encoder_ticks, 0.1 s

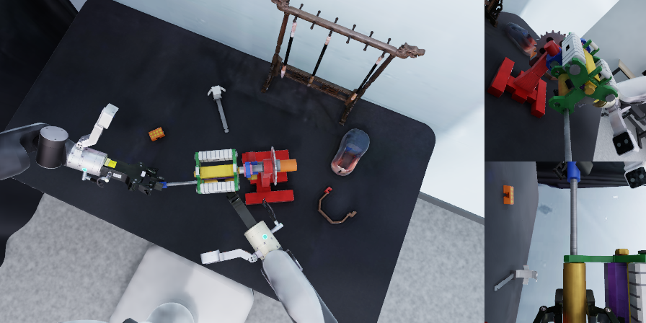R joints 58 44 -104 -88 -34 -2 -37, 441 26 151, 45 89 2, -6 1 100, 24. L joints -57 73 93 -94 -91 12 -49, 363 164 149, 20 -93 -32, -63 -37 68, 15. Camera 321 -96 1029, 21 11 -97, 48 -88 0
2703,2552,870,1043,1664,2031,1624,24,1396,2876,3104,979,1018,2186,1493,15

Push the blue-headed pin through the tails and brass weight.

2703,2552,869,1043,1664,2031,1624,0,1395,2870,3103,980,1016,2188,1497,0
